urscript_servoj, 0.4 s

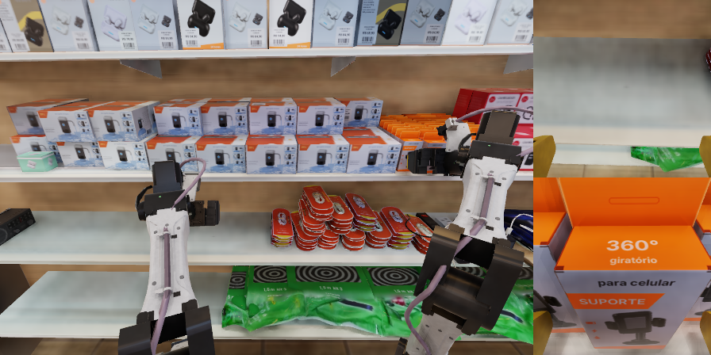R joints -38 73 95 -44 -37 -14, 328 -364 340, 95 1 -31, 1 -100 0, 94. L joints 19 51 64 -47 16 9, 274 279 208, 84 2 -54, 2 -100 1, 94. Camera -318 74 568, 92 1 -39, 1 -100 0
servoj([-0.6704, 1.2792, 1.6520, -0.7766, -0.6388, -0.2529]) # right
rq_move(0) # right
servoj([0.3340, 0.8902, 1.1140, -0.8189, 0.2749, 0.1624]) # left
rq_move(0) # left

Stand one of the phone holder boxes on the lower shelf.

servoj([-0.6415, 1.2969, 1.6573, -0.7666, -0.5920, -0.2240]) # right
